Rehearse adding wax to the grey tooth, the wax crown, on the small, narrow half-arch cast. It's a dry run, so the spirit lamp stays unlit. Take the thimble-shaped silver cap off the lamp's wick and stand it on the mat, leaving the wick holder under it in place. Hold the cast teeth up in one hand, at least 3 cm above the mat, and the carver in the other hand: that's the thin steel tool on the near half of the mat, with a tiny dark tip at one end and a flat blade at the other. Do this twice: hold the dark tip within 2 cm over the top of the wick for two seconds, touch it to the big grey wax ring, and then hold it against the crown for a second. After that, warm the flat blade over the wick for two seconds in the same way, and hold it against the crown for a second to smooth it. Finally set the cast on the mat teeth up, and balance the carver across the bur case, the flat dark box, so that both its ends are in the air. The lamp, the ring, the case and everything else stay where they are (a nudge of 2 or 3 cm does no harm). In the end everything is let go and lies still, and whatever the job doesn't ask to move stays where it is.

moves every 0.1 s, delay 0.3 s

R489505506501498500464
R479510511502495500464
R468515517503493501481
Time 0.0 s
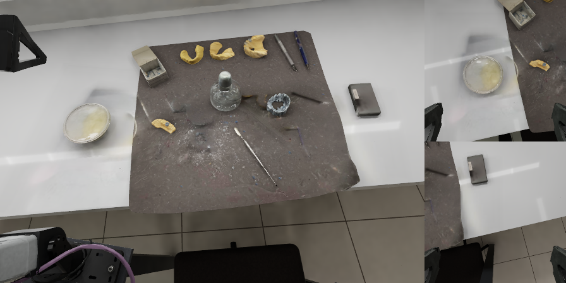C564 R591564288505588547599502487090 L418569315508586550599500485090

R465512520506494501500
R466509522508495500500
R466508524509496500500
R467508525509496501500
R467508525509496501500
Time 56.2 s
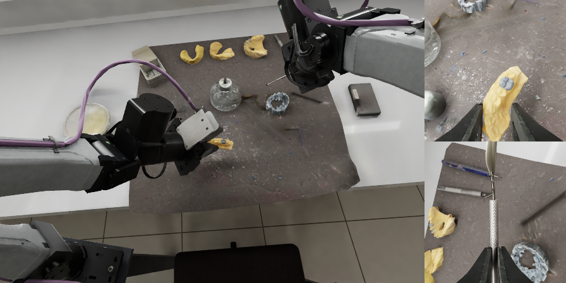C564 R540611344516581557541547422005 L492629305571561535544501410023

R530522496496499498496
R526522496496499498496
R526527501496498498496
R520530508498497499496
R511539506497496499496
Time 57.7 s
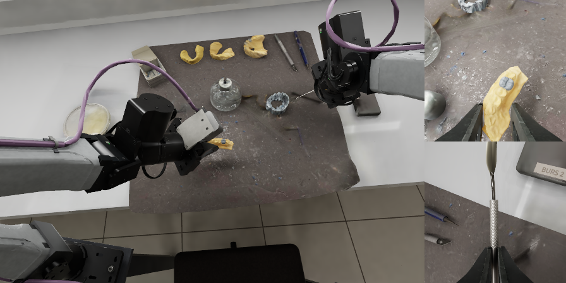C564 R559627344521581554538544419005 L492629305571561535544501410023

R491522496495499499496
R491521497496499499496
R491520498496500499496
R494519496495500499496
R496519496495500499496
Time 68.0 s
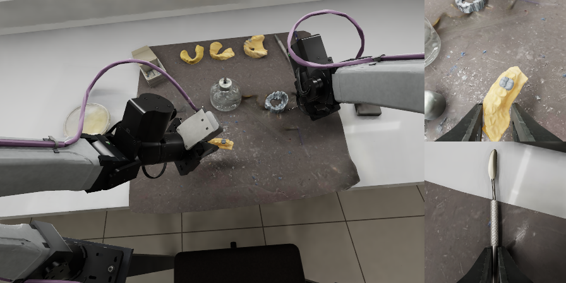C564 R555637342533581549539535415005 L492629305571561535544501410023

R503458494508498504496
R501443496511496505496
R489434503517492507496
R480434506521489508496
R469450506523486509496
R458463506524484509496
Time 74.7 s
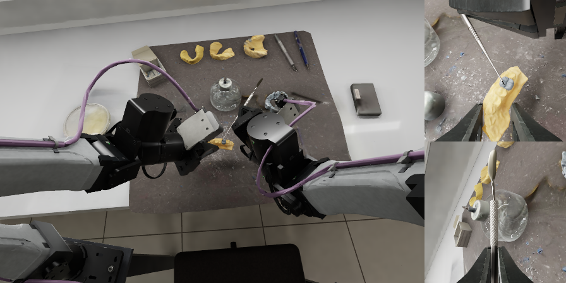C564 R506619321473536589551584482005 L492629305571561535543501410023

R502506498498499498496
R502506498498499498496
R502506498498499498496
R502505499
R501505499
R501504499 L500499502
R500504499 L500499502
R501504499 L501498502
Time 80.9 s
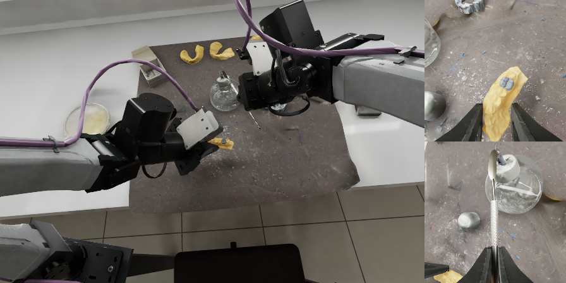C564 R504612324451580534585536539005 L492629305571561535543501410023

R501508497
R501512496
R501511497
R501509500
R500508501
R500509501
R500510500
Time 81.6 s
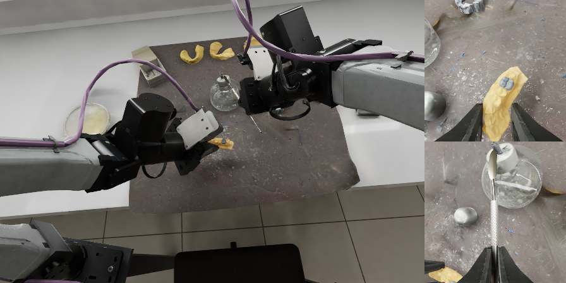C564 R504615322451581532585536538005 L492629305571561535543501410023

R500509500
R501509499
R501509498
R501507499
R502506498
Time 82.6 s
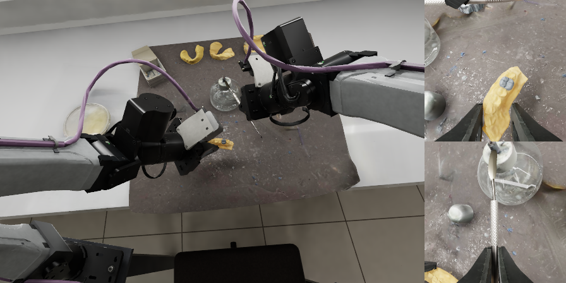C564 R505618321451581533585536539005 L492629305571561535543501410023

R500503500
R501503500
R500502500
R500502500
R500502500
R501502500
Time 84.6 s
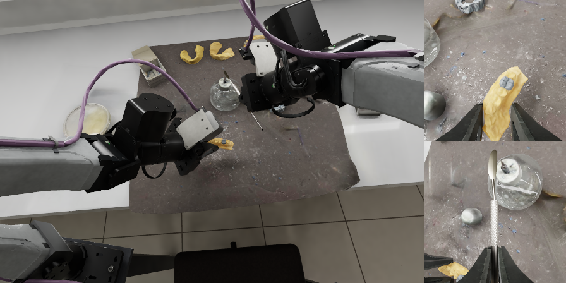C564 R505610322450579534585536540005 L492629305571561535543501410023

R499512503
R499510503
R499507503
R499506503
R499506502
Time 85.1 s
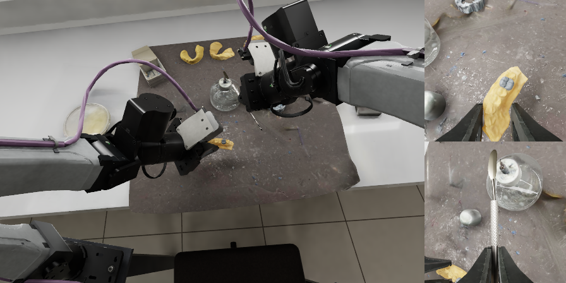C564 R504611322450580534585536539005 L492629305571561535543501410023

R499505502
R499502502
R499498502
R499496502
R499496502
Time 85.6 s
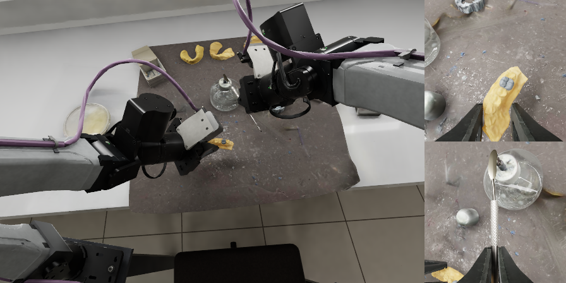C564 R504614323451581533585536539005 L492629305571561535543501410023

R499497502
R500498501
hold
hold
hold
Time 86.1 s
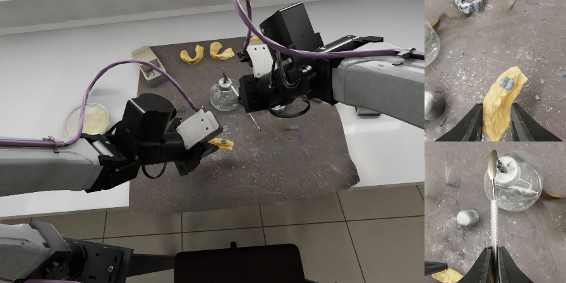C564 R504613323451581533585536539005 L492629305571561535543501410023

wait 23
R504491501
R507482502
R513478490500497499496
R517477478501494498496
R520483463502491496496
R519492453501489496496
R516502452500488495496
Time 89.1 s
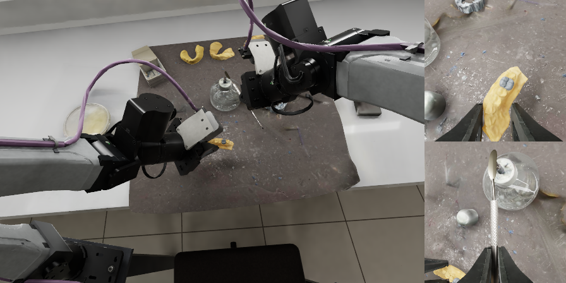C564 R505612323452581532585535538005 L492629305571561535543501410023

R515506452500487495496
R514506452501487495496
R513504453501487496496
R506505456502488496496
R501508459501489497496
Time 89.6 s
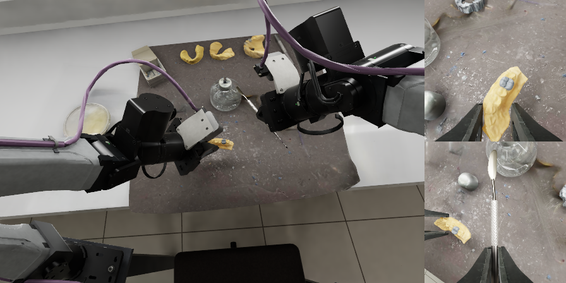C564 R513608310453583530583530547005 L492629305571561535543501410023

R493513465501491497496
R489515474501494498496
R490510487502497499496
R490508492
R490507495
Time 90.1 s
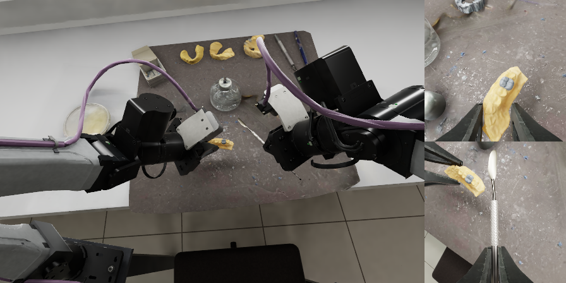C564 R515611292454586523577525558005 L492629305571561535543501410023

R490509493
R492509493
R494509494
R495510495
R494512494
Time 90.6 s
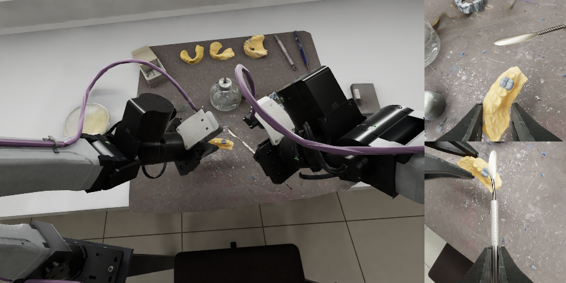C564 R511614289454585524576523561005 L492629305571561535543501410023

R494513493
R494515492
R497514493
R499512495
R501510497
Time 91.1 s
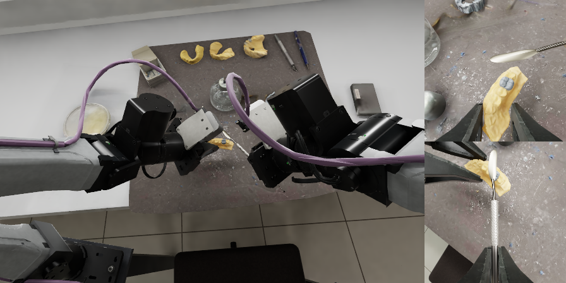C564 R508614288453585526576523561005 L492629305571561535543501410023

R501510497
R501510496
R501510496
R501509496
R500505497
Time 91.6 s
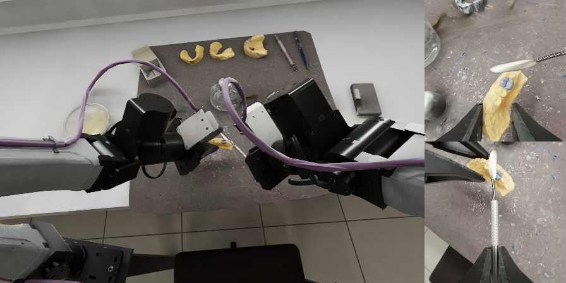C564 R507615287453585526576523561005 L492629305571561535543501410023

hold
hold
hold
hold
hold
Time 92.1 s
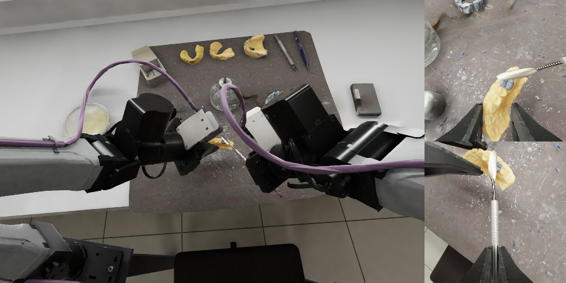C564 R507617286454586524576524560005 L492629305571561535543501410023

R501503499
R501506498
R501508497
R500509498
R499508500
R499505502
R500504501
R501503500
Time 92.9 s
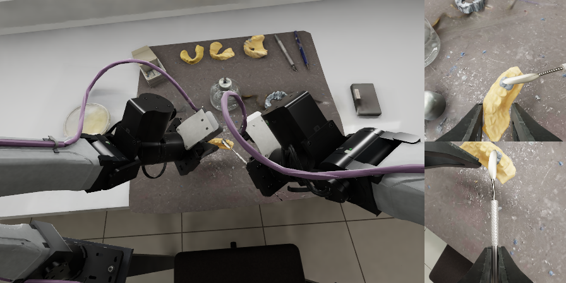C564 R507620285454586524576524560005 L492629305571561535544501410023

R501503500
R501503499
R501502499
R502502499
R502502499
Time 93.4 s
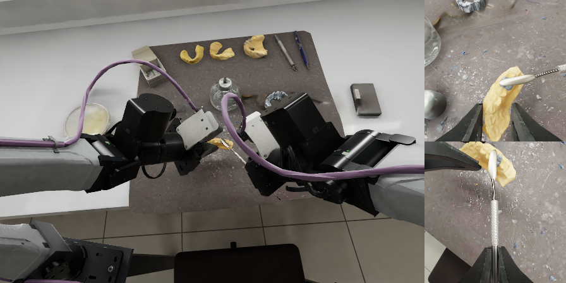C564 R507620286454585525576524560005 L491629305571561535544501410023

R502502499
R502502499
R502502499
R501502499
R501502499
R502502499
R502501499
R501501499
R501501498
R501501499
R501501499
R501501499
R501501499
hold
R501501499
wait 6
R507491503
R513482507
R524479515501495500496 L501506501
R533479521504492500496 L500513502
R529478523507489501496 L499518502
R521476526510484504496 L495528499498498504490
R518474531512481505496 L493531498497498505490
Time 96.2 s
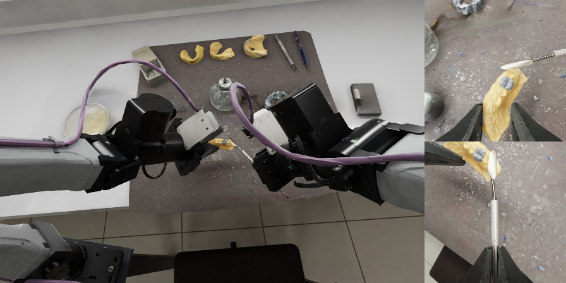C564 R513621287457588521578524558005 L493629305573559535543501410023

R520477534513479506496 L493531499497498505490
R512482526512483505496 L493525499498498505490
R512485524511481505496 L493520498498498504490
R514484525512480505496 L493517499499498504490
R522483533513480505496 L492519499498498504490
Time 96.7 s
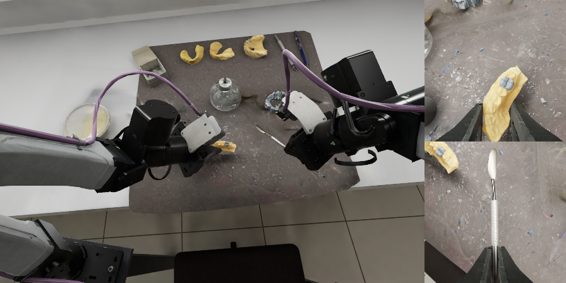C564 R528619295457589518573522565005 L493634305573559534542501409023

R516483528512484504496 L491520497497498505490
R514484526512483504496 L491521496497498505490
R516485527512481504496 L492520496498498505490
R524485532512481504496 L492522496497498505490
R519486527512485504496 L491520496497498505490
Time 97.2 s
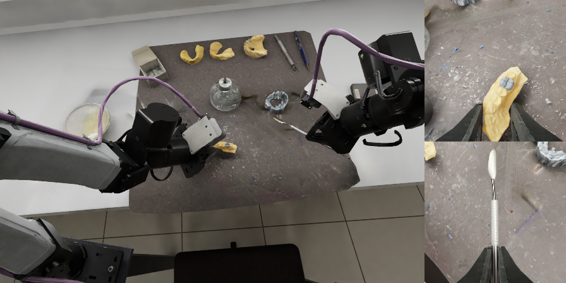C564 R540620302455588515562519576005 L494637306573558535542501409023

R517486524512484503496 L490517497497498505490
R518486524511482503496 L491515497497498505490
R525486531512481504496 L491515496497498505490
R520487526511486504496 L491515496497498506490
R520488523511485503496 L491516496497498506490
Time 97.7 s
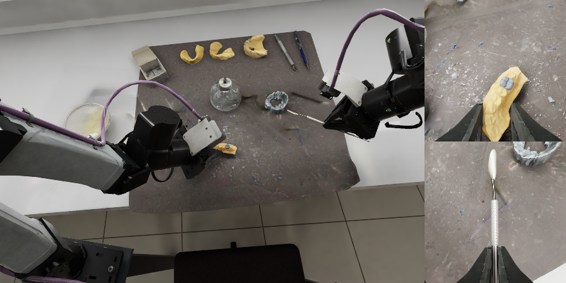C564 R551620309453587511550516585005 L494638306574558535542501409023

R520488522510483503496 L492515496497498505490
R526488530511482503496 L492513497497498505490
R520489523510486503496 L494508499498499504490
R521492520508488503496 L496504500
R521494520508487503496 L497504499
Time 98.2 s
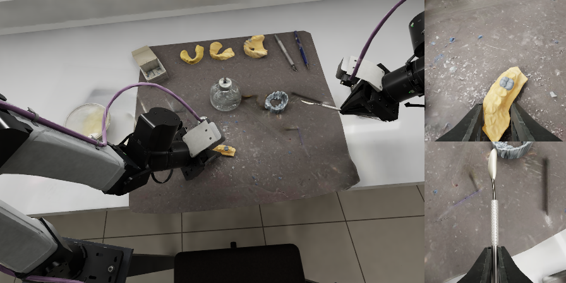C564 R563620318451587509537511592005 L493641305572560535543501410023

R525496526508487503496 L497504499
R527501525508490503496 L497504498
R524502520506492504496 L498504498
R517501516506493504496 L498504498
R512499515506494504496 L497504498
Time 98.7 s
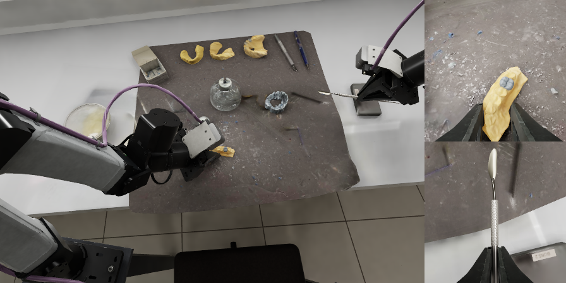C564 R573621326451587507526507596005 L492641305572560534543500410023

R507495512506495503496 L497504498
R505494512506496503496 L497504498
R504494512505497503496 L497503498
R505495512505498503496 L497503498
R505497512505498503496 L497503498
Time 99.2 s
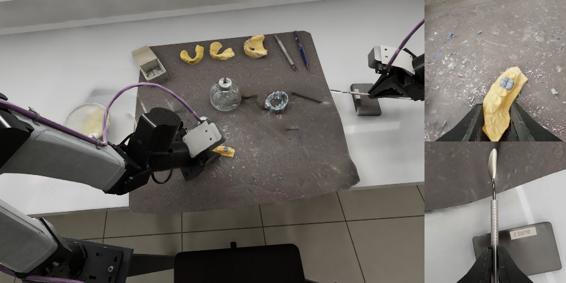C564 R583626331450586505521506597005 L493641305572561534543501410023

R506497510505498503496 L497503498
R505496511505498503496 L497503498
R505495511505499503496 L498503498
R502494510505499503496 L498503498
R500493509505499503496 L498503498
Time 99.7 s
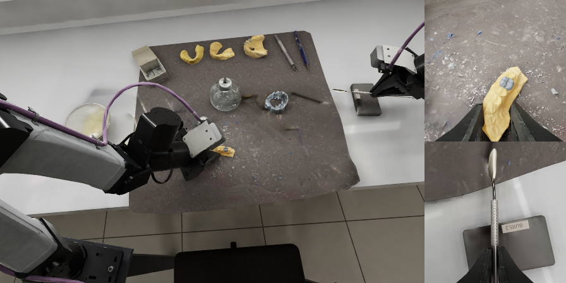C564 R586628333450586505520506598005 L493641305572561534543501409023

R499492508505498503496 L498503499
R499491508505498503496 L498502499
R499491508505499503496 L498502499
R498492508505499503496 L498502499
R499493507505499503496 L498502499
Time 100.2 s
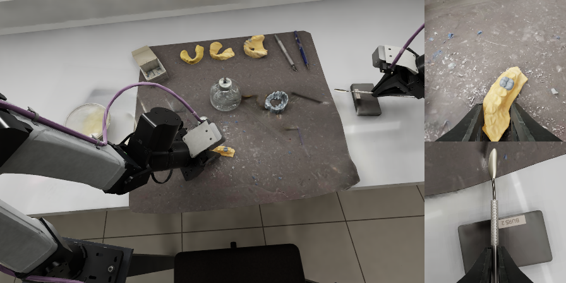C564 R587629333450586505520506598005 L493641305571561534542501409023

R499495505504499502496 L499502499
R499497503 L499502499
R500498502 L499502499
R500499502 L499502499
L499502499
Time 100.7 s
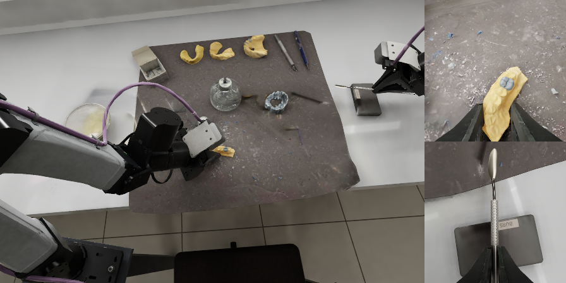C564 R587627335447585507519503598005 L493641305571561534543501409023

L499502499
L499502499
L499502499
hold
hold
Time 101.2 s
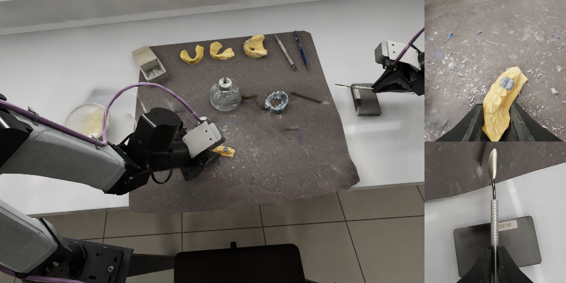C564 R587627335447584508518503598005 L492641305572561534543501410023

hold
R501503500 L499501499500500500522
R501508500 L499501499500500500522
R502512500 L500500500500500500519
R502516499 L501499503
R501518497 L500490502
R501519495497501500496 L499481501
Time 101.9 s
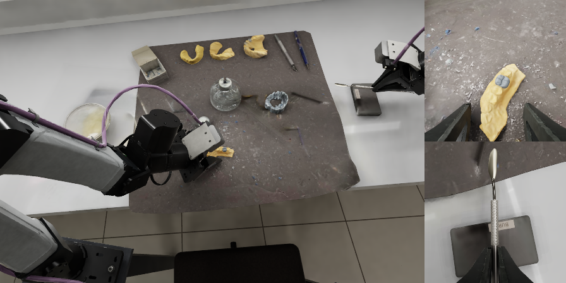C564 R587627336447584509518501598005 L492642304571561534542501409043

R500519494496501500496 L496469500
R500517494497501500496 L497459500501500497500
R501514494497501500496 L504460504504501494500
R500513494497501500496 L508453508507502490500
R501511495497501500496 L509453509508502489500
